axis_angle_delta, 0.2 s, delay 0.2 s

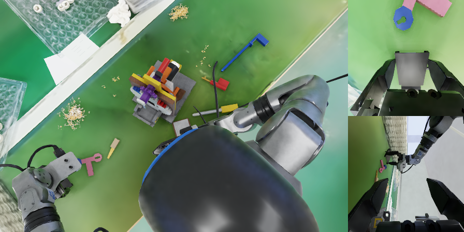R 140 15 129, 39 92 -3, 4 2 100, 70. L 280 261 16, 0 4 -100, -100 10 1, 58. Camera 91 14 765, 14 -13 -98, -69 -72 0

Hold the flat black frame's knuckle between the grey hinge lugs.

right position: 0.0 0.0 0.0; gripper: 7.0
left position: -0.3 0.1 0.2; rotation: 0.73 0.67 -0.08 0.7; gripper: 1.7
